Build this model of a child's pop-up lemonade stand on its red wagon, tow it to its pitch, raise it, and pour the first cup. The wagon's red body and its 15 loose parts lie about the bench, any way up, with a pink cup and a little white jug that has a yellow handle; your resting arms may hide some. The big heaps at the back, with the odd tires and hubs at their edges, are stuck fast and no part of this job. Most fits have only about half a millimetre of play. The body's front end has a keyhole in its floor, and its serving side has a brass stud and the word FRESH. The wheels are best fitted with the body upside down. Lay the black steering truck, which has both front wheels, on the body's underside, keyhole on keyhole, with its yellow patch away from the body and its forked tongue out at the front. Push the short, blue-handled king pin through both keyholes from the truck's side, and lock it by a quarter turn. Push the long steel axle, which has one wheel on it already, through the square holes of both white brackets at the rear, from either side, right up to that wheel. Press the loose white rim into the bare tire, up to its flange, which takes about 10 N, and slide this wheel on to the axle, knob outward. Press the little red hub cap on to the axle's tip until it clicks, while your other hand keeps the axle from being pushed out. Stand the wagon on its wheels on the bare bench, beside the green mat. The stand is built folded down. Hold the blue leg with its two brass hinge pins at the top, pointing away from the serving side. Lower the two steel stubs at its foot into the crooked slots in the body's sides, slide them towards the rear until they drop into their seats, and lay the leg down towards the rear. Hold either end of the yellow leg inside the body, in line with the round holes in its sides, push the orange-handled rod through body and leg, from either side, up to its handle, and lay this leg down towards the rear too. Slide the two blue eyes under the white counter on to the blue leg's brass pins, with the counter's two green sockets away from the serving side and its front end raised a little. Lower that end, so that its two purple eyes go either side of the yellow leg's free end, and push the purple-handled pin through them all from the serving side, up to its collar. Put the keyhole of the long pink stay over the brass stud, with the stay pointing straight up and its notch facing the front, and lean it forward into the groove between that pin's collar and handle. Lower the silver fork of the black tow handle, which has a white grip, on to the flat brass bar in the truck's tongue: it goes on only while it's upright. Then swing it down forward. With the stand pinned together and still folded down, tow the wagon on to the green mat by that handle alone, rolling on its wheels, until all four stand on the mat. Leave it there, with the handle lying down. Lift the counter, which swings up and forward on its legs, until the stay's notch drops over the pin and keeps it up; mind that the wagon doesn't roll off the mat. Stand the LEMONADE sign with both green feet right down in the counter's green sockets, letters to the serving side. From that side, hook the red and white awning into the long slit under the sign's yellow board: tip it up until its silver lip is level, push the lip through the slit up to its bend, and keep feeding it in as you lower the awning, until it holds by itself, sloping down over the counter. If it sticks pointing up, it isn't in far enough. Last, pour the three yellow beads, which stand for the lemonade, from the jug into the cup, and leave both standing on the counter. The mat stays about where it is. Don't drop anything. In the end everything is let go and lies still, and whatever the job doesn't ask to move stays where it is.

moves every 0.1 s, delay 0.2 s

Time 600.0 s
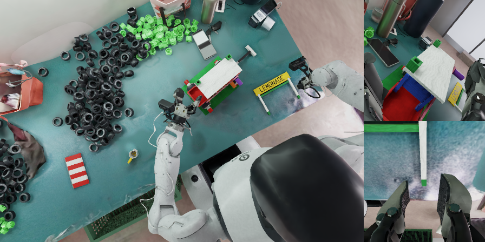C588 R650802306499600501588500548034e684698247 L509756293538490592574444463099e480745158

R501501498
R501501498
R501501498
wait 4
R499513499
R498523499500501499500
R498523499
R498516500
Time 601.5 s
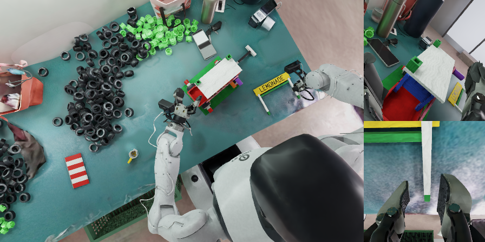C588 R649813304500600500588500547034e680694259 L509756293538490592574444463099e480745158

R501507501
R501506499
R502506499
R501507499
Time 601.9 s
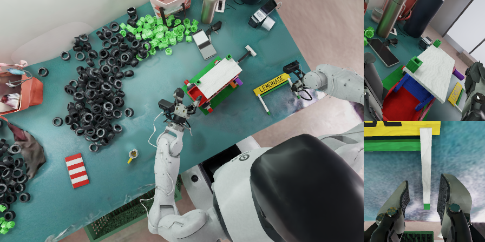C588 R649816305500600501588500548034e677691265 L509756293538490592574444463099e480745158

R501506500
R501503499500500499466
R501501499500500499466
R500500500
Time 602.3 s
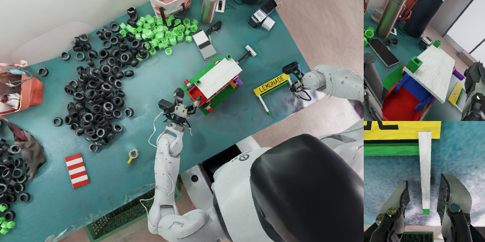C588 R650818305500600500588500548021e675689268 L509756293538490592574444463099e480745158

R500500500500500500512
R500500500500500500512
R500500500500500500510
hold
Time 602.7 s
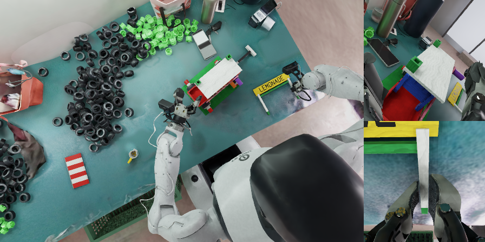C588 R650818305501600501588499547018e675689268 L509756293538490592574444463099e480745158

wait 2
R499500500
R498499500
R498499500500500500480
R499500500500500500480
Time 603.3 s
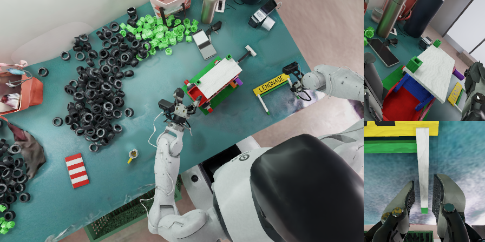C588 R649818304501600500588499547021e675689268 L509756293538490592574444463099e480745158

R500500500500500500491
R500500500500500500492
R500500500500500500492
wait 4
R500482500
R500465500
R490475507502503504492
